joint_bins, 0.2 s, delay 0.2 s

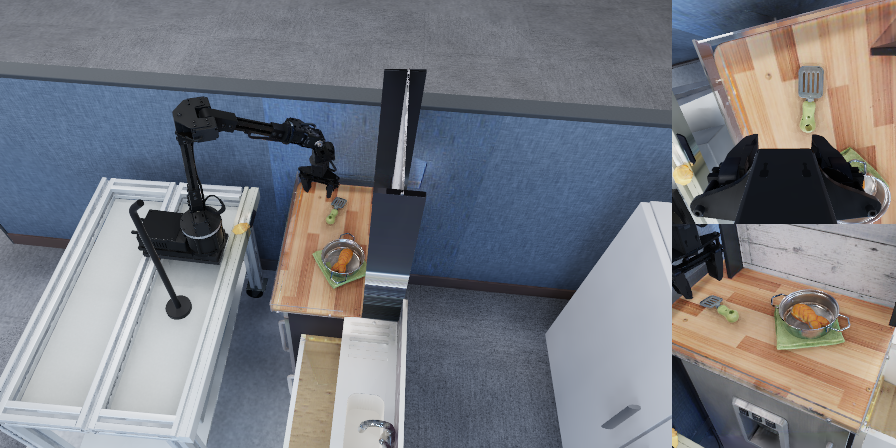R joints 28 3 24 3 60 -51, 257 138 105, 0 0 -100, 98 -22 0, 48. Camera 404 -693 1028, -8 62 -78, 99 13 0

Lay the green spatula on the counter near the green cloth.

done
